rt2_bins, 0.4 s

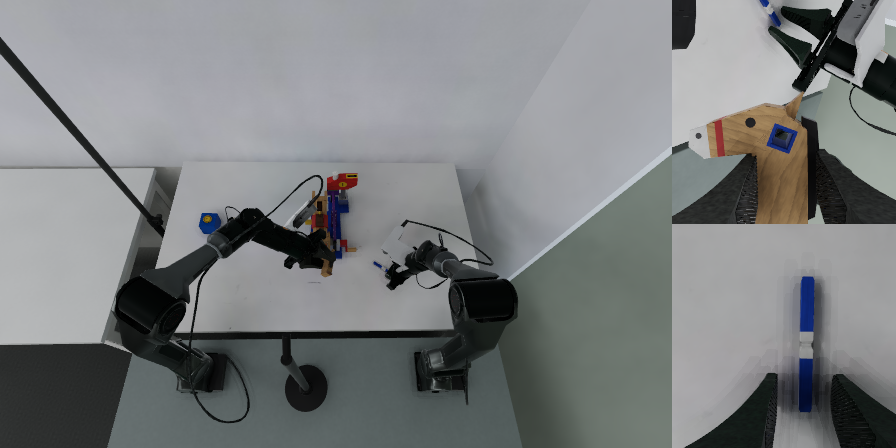R 268 -218 17, 19 29 -94, 82 -58 -1, 33. L 228 -23 190, -14 -77 -62, 24 -63 74, 34. Camera -120 -36 980, 50 -1 -87, 0 -100 1

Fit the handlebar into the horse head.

0 128 128 128 128 128 128 164 128 128 128 128 128 128 255
